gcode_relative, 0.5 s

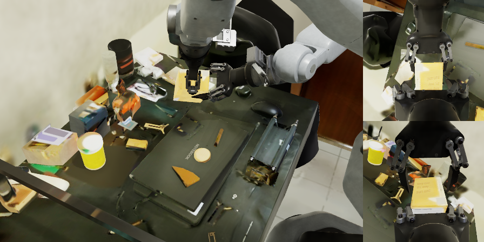R 517 -50 124, 87 12 -48, 37 -81 46, 65. L 514 -31 160, 21 -41 -89, -38 80 -46, 81. Camera 159 675 771, 35 -63 -70, -87 -49 0

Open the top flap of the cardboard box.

T1 G91 G1 X0.0 Y0.0 Z0.0 A0.0 B0.0 C0.0 S23.5
T2 G91 G1 X-0.3 Y-0.8 Z0.3 A-0.1 B-0.2 C-0.1 S58.7
